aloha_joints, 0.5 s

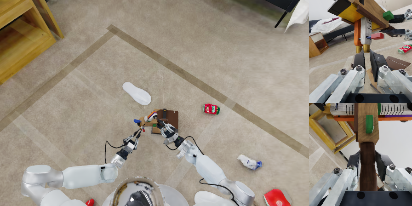R joints -41 47 -29 77 -29 37 40, 510 -73 360, 63 72 29, 25 -53 81, 24. L joints 13 -40 78 -105 -21 -22 -53, 462 29 347, 83 -56 1, -52 -78 -35, 10. Camera 80 -30 1531, 43 -2 -90, -1 -100 2
[0.227, -0.697, 1.358, -1.825, -0.372, -0.390, -0.921, 0.11, -0.710, 0.818, -0.506, 1.341, -0.507, 0.646, 0.699, 0.25]

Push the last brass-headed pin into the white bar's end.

[0.230, -0.698, 1.358, -1.820, -0.367, -0.394, -0.924, 0.26, -0.709, 0.818, -0.504, 1.341, -0.505, 0.648, 0.696, 0.00]
